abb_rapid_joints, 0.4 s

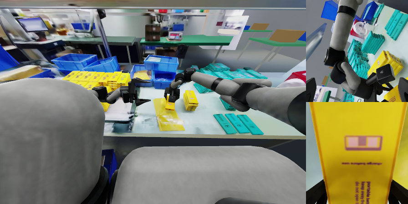R joints -53 24 -49 -71 -40 -47 -79, 550 -85 51, 1 -1 -100, 21 98 -1, 63. L joints -41 67 -53 -103 -10 -67 -2, 407 80 247, 0 -100 0, -43 0 -91, 89. Torso joints 539. Base. Camera 67 60 519, 70 -1 -71, -1 -100 0
T_ROB_R: MoveAbsJ [-53.3,24.1,-49.4,-70.9,-40.2,-47.0,-78.9], vmax, fine, tool0;
T_ROB_R: g_MoveTo 63.2;
T_ROB_L: MoveAbsJ [-40.9,67.3,-53.0,-103.0,-10.5,-67.4,-1.9], vmax, fine, tool0;
T_ROB_L: g_MoveTo 88.8;
Set_torso [539.1];
Set_base [0.0,0.0,0.0];

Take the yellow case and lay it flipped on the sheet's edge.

T_ROB_R: MoveAbsJ [-51.5,23.0,-49.1,-69.4,-42.8,-47.4,-77.5], vmax, fine, tool0;
T_ROB_R: g_MoveTo 22.0;
T_ROB_L: g_MoveTo 89.5;
